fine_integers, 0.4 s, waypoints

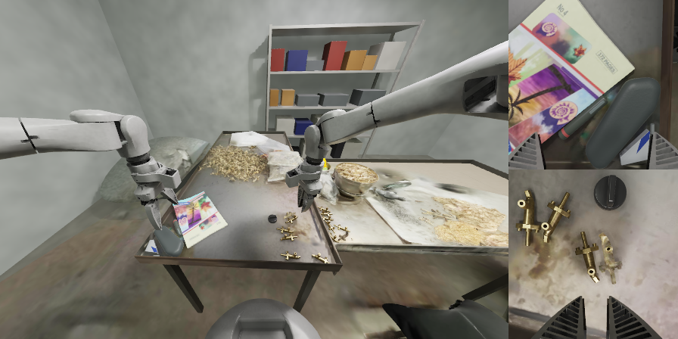R 508 -185 70, 1 0 -100, 97 23 1, 23. L 434 366 121, 0 0 -100, -100 6 0, 110. Base. Camera 49 25 573, 84 0 -54, 0 -100 -1
50785,-18546,7018,19423,24545,124,2287,43367,36600,12137,21564,-22828,42,10983,0,0,0

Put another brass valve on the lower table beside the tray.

50188,-17743,6818,19388,24608,-5,2362,43380,36699,12091,21607,-22789,-32,10958,-2,-2,11
